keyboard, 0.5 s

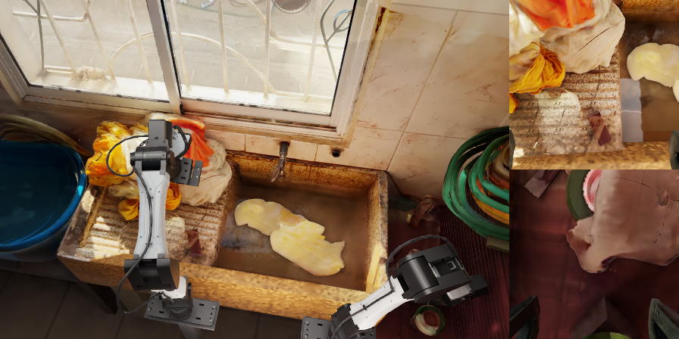R 541 1291 456, 2 92 40, 100 0 -5, 74. L -205 928 659, 9 88 47, 98 0 -19, 98. Camera 1414, 0 81 58, 100 0 0

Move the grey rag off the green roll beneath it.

R> a5 f60 w24 k6 q3 j2
